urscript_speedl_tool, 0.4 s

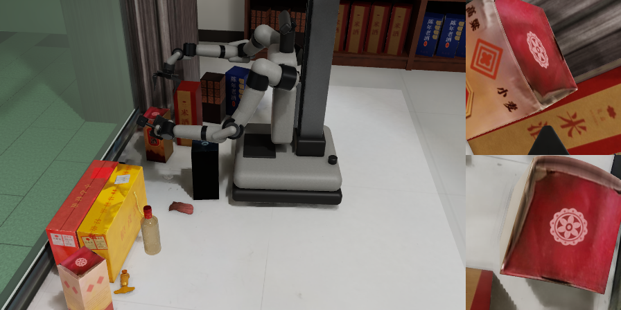R -334 1013 2035, -22 90 -38, -97 -24 -1, 90. L -349 1097 1880, -22 17 96, 46 -85 26, 0. Base. Camera 1379, 0 56 83, 100 0 0

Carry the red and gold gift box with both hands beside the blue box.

speedl(in_tool([0.000, 0.000, 0.000, 0.00, 0.00, 0.00]), a=5) # right
rq_move(1) # right
speedl(in_tool([0.000, 0.000, 0.000, 0.00, 0.00, 0.00]), a=5) # left
rq_move(255) # left
set_base([0.036, -0.033, 0.071])
